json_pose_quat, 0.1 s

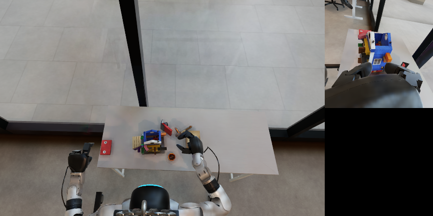R 318 -126 177, 25 87 -42, 96 -17 22, 24, tips -20 72 129, -21 101 123, -51 43 53. L 272 300 170, 69 -25 -68, 65 -21 73, 70, tips 22 36 128, 21 113 127, 47 33 51. Camera 31 -30 1110, 45 -1 -89, 0 -100 2
{"right": {"position": [0.318, -0.126, 0.177], "rotation": [0.268, -0.607, -0.585, -0.466], "gripper": 0.024, "thumb": [-0.020, 0.072, 0.129], "index": [-0.021, 0.101, 0.123], "middle": [-0.051, 0.043, 0.053]}, "left": {"position": [0.272, 0.300, 0.170], "rotation": [0.330, 0.745, 0.533, 0.226], "gripper": 0.070, "thumb": [0.022, 0.036, 0.128], "index": [0.021, 0.113, 0.127], "middle": [0.047, 0.033, 0.051]}}

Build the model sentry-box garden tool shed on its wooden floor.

{"right": {"position": [0.318, -0.126, 0.176], "rotation": [0.269, -0.608, -0.584, -0.466], "gripper": 0.030, "index": [-0.020, 0.101, 0.123]}, "left": {"position": [0.271, 0.317, 0.167], "rotation": [0.396, 0.672, 0.580, 0.234], "gripper": 0.077}}
